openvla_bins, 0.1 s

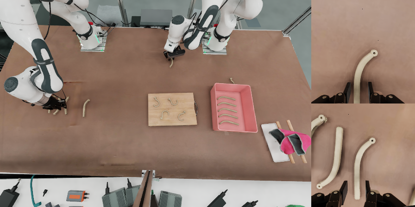R -643 29 928, -1 32 95, 95 -28 11, 35. L 126 -365 1089, -1 32 95, -96 25 -10, 35. Camera 932, 0 -32 -95

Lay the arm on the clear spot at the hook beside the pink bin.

128 128 128 128 128 128 102 128 128 128 128 128 128 103
